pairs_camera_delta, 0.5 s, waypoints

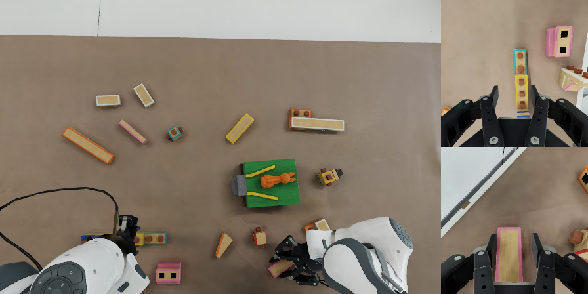R 163 339 800, -61 48 63, -55 -83 10, 47. L -213 231 704, -1 14 99, -6 99 -14, 55. Camera 864, 2 -15 -99

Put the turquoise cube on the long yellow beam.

R: position x=+28 y=-22 z=-67 rotation rx=-0.3 ry=+0.4 rz=-0.8 grip=-1 | L: position x=+21 y=-93 z=-17 rotation rx=+2.2 ry=-1.9 rz=+14.3 grip=+13
